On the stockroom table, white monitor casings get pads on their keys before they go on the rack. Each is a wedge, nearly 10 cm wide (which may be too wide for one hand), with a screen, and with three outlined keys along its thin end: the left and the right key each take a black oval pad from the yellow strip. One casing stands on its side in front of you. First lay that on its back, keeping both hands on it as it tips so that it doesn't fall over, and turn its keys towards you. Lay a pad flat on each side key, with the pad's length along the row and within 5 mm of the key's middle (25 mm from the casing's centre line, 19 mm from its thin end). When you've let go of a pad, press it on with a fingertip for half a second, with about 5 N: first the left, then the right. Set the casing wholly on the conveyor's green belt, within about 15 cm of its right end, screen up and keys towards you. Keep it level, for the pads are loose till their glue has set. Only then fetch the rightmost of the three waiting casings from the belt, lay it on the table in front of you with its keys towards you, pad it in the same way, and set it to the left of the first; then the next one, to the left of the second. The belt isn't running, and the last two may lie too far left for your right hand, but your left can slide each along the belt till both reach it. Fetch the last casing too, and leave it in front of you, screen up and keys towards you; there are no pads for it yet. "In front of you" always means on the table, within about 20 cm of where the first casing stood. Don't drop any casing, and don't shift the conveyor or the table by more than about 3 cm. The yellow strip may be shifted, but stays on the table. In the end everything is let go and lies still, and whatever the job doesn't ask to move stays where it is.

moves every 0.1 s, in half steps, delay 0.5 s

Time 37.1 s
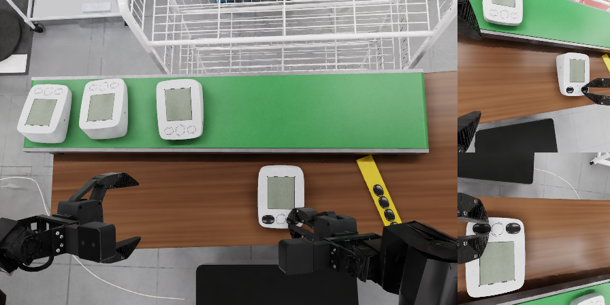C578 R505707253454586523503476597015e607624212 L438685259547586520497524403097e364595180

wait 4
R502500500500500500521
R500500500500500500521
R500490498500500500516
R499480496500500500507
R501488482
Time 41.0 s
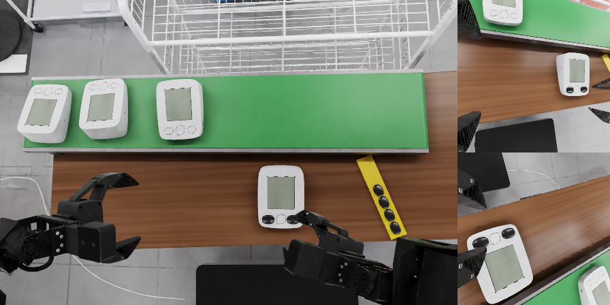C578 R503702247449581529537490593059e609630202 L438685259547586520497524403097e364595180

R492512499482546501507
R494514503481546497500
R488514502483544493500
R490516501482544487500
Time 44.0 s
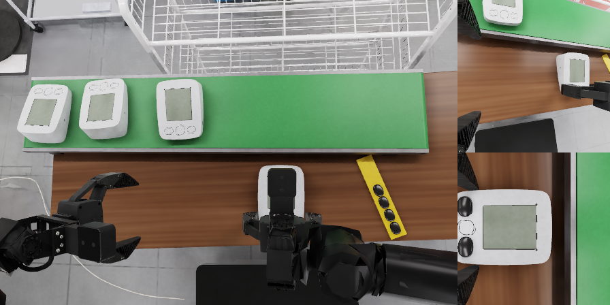C578 R501717259501595531600500497097e583639221 L438685259547586520497524403097e364595180

R499492520e497480519
R498494510500500500487e497480519
R499496506502500500487
R498490500500500500489
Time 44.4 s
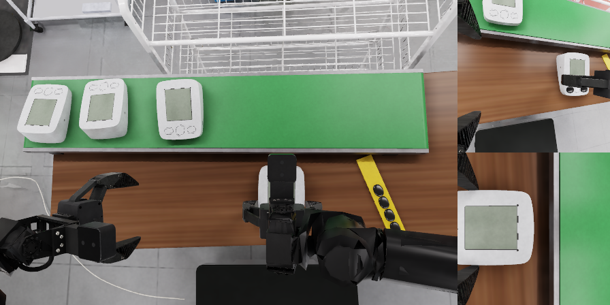C578 R501715265501595531600500497097e582635226 L438685259547586520497524403097e364595180

R500480500500500500489
R505456503500500500489
R511438504e523460517
R523436519e533448517
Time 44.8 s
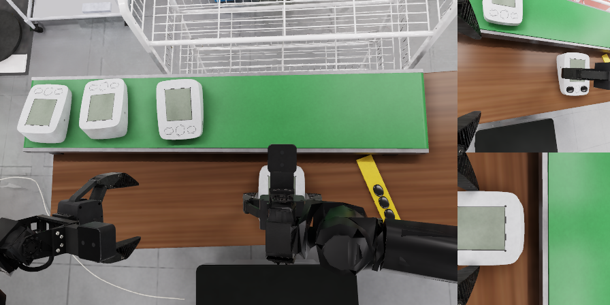C578 R501714269501595531600500497096e582632228 L438685259547586520497524403097e364595180

R537444529
R558464548
R570478562
R586488576 L505504517493478493500
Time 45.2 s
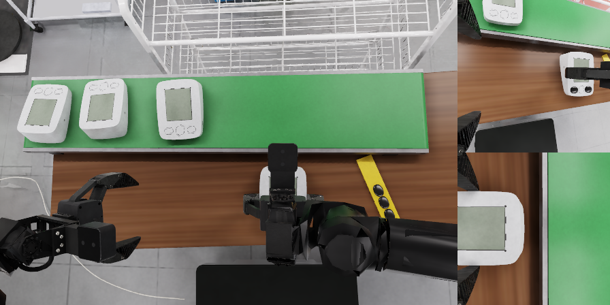C578 R502709268502595530600499497096e583630229 L438685259547586520497524403097e364595180

R589492578 L511508535486456488500
R591492577 L515508544484450486500
R591492577 L515506546486450486500
R589492580 L511506549486450488500
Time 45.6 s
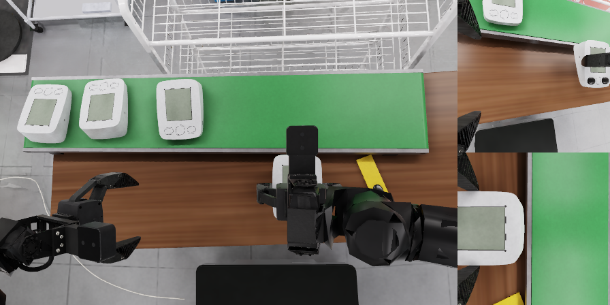C578 R511701274501595530600500498096e590621230 L438685259547586520497524403097e365595180

R589492580 L511508547486450488500
R591490577 L511508547487448492500
R591492577 L509510547485448496500
R576500563 L513510549488450498500
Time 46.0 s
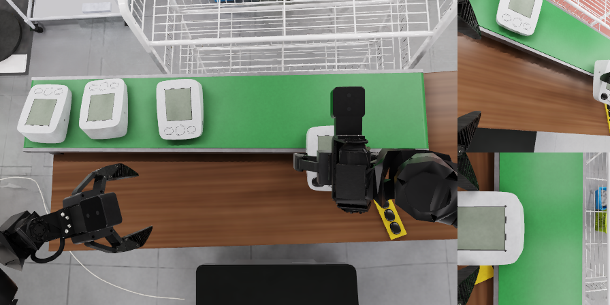C578 R528700288501595530600500498096e598614228 L440687266548584526529513405097e366599185

R560504550 L509514549488450500500
R528514526 L511518545484450504500e545564554
R513520516 L509518545485448506500e553568557
R499522504 L515520544485448506500
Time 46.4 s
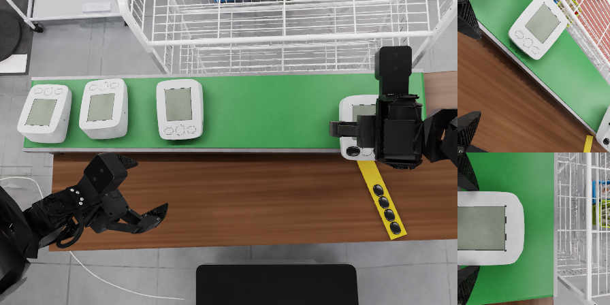C578 R546700302501595530600500498096e600609229 L443689275542584534564499423097e369606193

R498518500 L509524545483448511500
R498512500 L513524543483452511500
R496508501e499512496 L510524541485454510500
R496504501 L508528529491468505500
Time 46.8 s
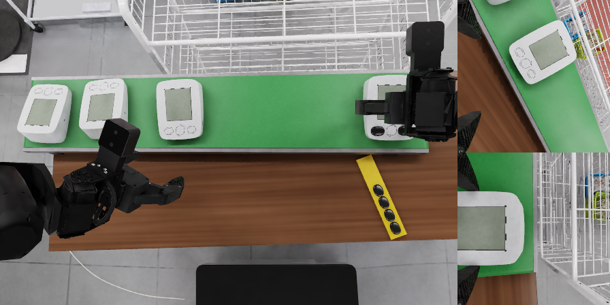C578 R556702311502595531600500496096e599607230 L445692284526588539588494453097e376616205

L507530519494482503500
R498502500500500502514 L498526512496490503500
L503522506
L501510504
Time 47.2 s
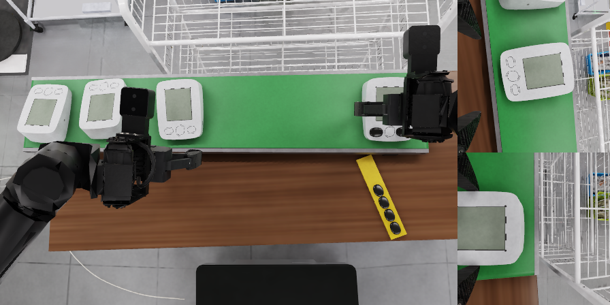C578 R557705311502595531600499497096e598608230 L447696293505594534599498489097e388626215

L502504500
hold
hold
hold
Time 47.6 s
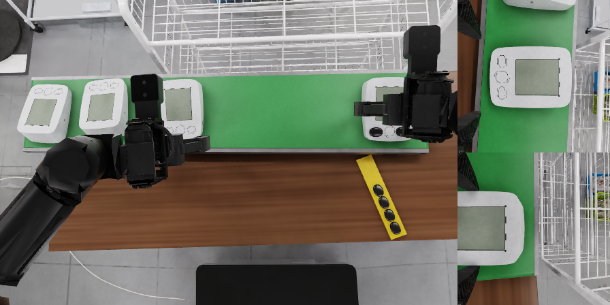C578 R557705311501595531600500497097e598609230 L448702297499595531600500502097e394629219

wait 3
R498490498 L503514506
R498482498 L504526514
R500476500 L504526516
R502474500 L503522518500502500500
R501456492 L499512522
R502438484502498498500 L498506525
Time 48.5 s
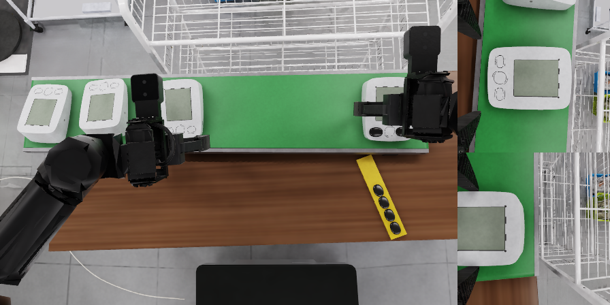C578 R556705311501595531600500496097e598609230 L448703297499595531600500502097e395630220

R496448450508486499460 L499498531
R491472412512476500460 L499496531
R489504388512472502460 L496490539
R483520387512470502460 L497488547
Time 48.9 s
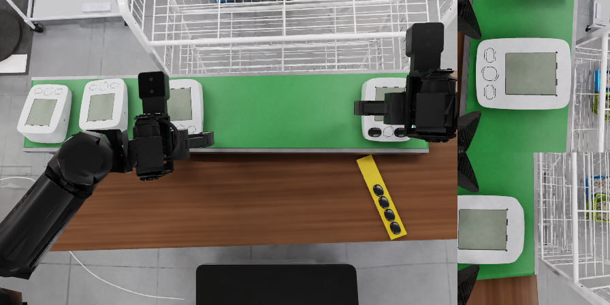C578 R556701310500595531600501496097e600608228 L449708300500595531600500501097e398630222

R488538397508474501468e543514425 L497486549
R488550407506478501479e531516435 L497486547
R492552418506482501489 L496490529
R493548424504482501500 L496494513
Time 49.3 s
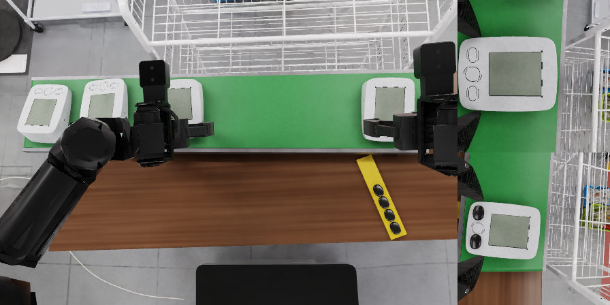C578 R555693298497593537600500508070e610605219 L449708306500595530600500501097e402629226

R496536444502488502500 L496500503500500502487
R498524462502494500500 L498498502500500502487
R499512482 L505482491500500502489
R501506492 L511466480500500500490
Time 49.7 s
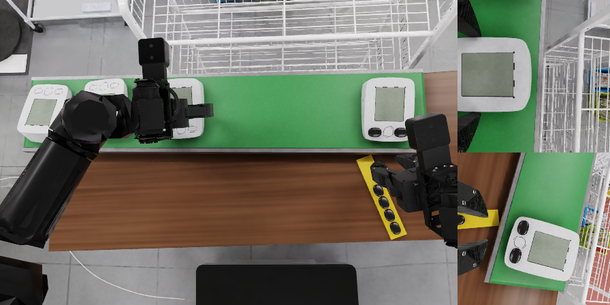C578 R553699280489589544597500525033e619606205 L449706315500595531600500501097e408625232

L541468449502502498490
L563478420
L583492396
L583492396
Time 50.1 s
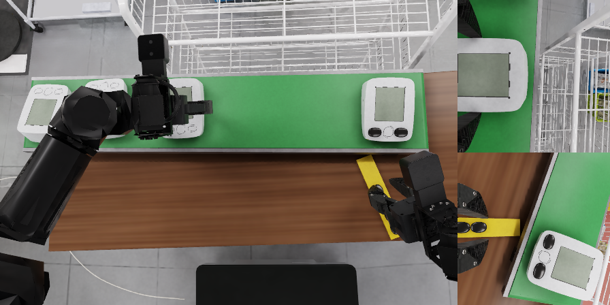C578 R551706270484588545594500533031e621607199 L449705315499595530600501501096e407626231

L586496402502504498490
L591500405500506498490
L598510414e525524494
L602518424500504498490e535520503
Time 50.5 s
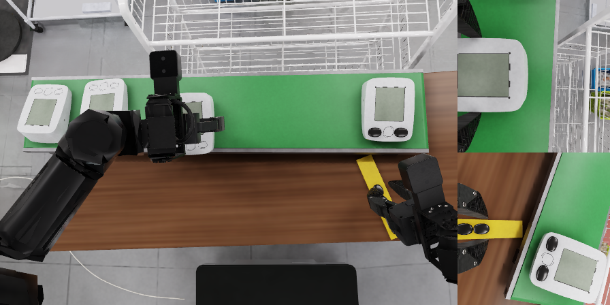C578 R551706270484588545594500533031e621607199 L458700303499595531600501501096e404630227

L599524432502506500490
L602528436
L582536453
L561540473498502500490e541502516
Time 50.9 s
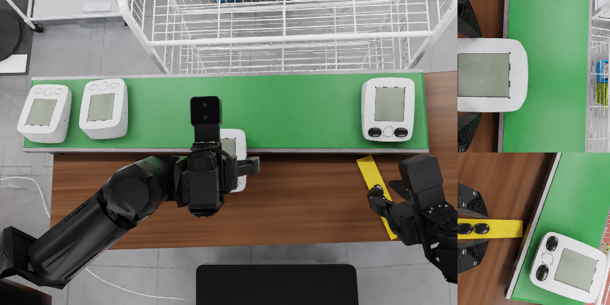C578 R551706270484588545594500533031e621607199 L475701283500595531600500499096e406638221

L529534490e519490519
L512524500
L503518504
L502514502
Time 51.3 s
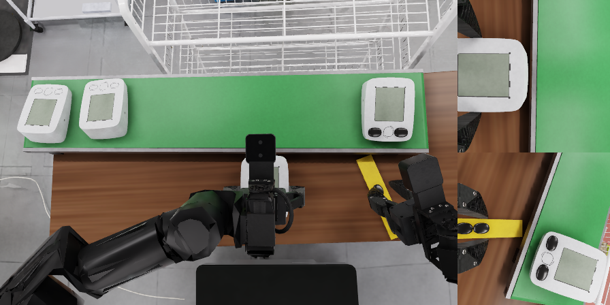C578 R551706270484588545594500533031e621607199 L496706270501595531600500497096e415643221

L502512502e498486514
L502510502e497480519
L497500507502500502514
L497500505
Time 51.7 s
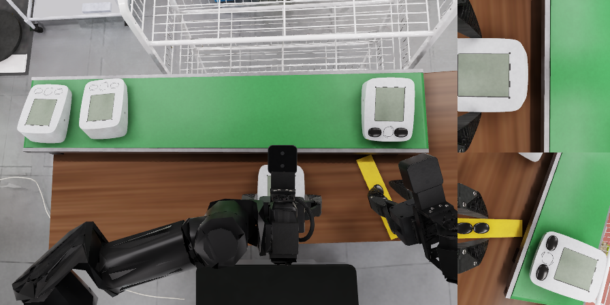C578 R552706270485588545594500533031e621607199 L501713268501595531600500496096e420643223

L496500503
L496500503e497490507
L496500503e497490507
L498498502
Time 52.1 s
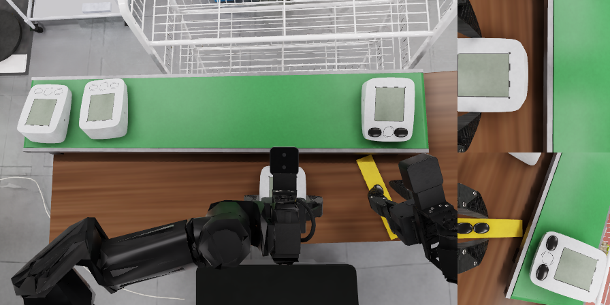C578 R552706270485588545594500533031e621607199 L502715267501595530600500496096e420642225

hold
hold
hold
hold
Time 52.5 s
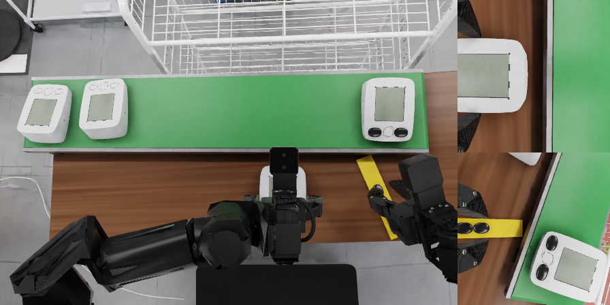C578 R552706270485588545594500533031e621607199 L502715268501595531600500496097e420641226

R500518498 L500480498
R499536494 L499460496
R492536489 L495438495501502496500
R491524491 L489426494e466462517
R492514499 L448434502502500486500e413448499
R493514497 L411444511502500475500
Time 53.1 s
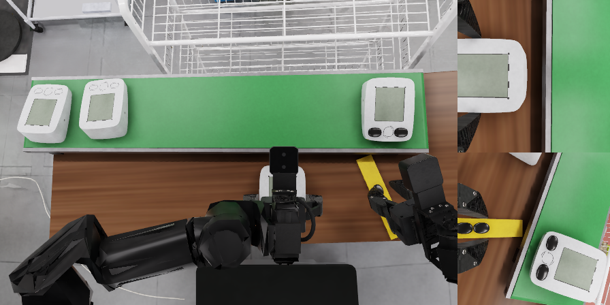C578 R552707271485588546594499533031e621607199 L502714267500595530600501496098e419640226

R493508497498500502481 L383454516500500474500
R493504497498500502481 L389450515500502472500
R492500499498498502486 L381456516501500482500
R496502499498498502494 L379460516502500490500
